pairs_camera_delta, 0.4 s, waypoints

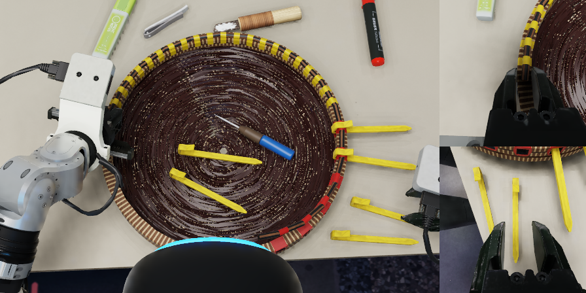R 237 73 839, -61 10 79, 30 -89 34, 27. L -143 -45 895, 18 -42 89, 97 22 -9, 14. Camera 864, -1 -36 -93

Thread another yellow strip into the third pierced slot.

R: position x=-20 y=+8 z=+29 rotation rx=-0.1 ry=+0.0 rz=+0.3 grip=+1 | L: position x=+0 y=+0 z=+0 grip=-14
